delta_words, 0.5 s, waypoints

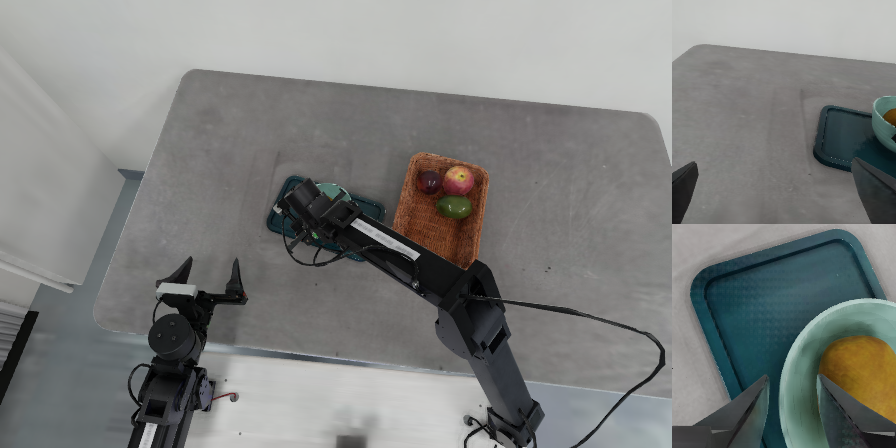R -45 777 359, -23 86 45, 68 -19 71, 28. L -235 712 229, 8 22 97, 99 -9 -6, 91. Camera 839, 2 91 41, 100 -2 0

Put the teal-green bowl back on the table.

R left 9 up 51 near 9 tipnear 1 ccw 1 open 1 L right 0
